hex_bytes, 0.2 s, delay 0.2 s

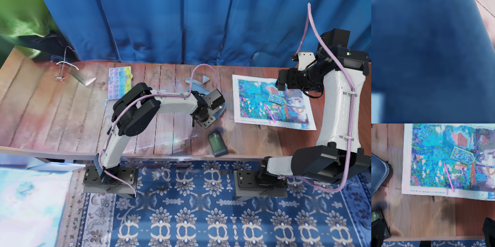R 385 543 451, 2 89 45, 100 0 -3, 90. L 108 815 454, 21 94 26, 66 6 -75, 0. Camera 854, 2 88 47, 100 -2 0

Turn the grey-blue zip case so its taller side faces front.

8008008008008008000008BD81A83D84F7E37C3FFF
